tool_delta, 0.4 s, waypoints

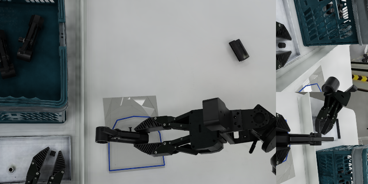R 193 758 123, -78 62 -3, 3 8 100, 30. L 9 826 87, 25 43 87, 96 0 -27, 21. Camera 846, 23 93 28, 97 -24 0

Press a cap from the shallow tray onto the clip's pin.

R500500500500500500470 L498501501500500501479
